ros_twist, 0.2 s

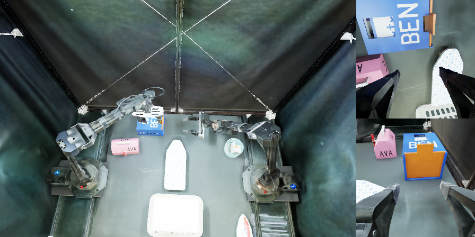R 294 -48 102, 5 98 -18, 100 -5 0, 58. L 269 130 190, 2 -14 -99, -2 -99 14, 58. Camera -220 6 1255, 43 -1 -90, 2 -100 2

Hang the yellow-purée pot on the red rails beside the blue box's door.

right_twist: {linear: {x: 0.007, y: -0.003, z: 0.007}, angular: {x: 0.01, y: -0.02, z: -0.01}}
right_gripper: {position: 0.060}
left_twist: {linear: {x: -0.033, y: 0.031, z: 0.029}, angular: {x: 0.00, y: 0.00, z: 0.00}}
left_gripper: {position: 0.060}
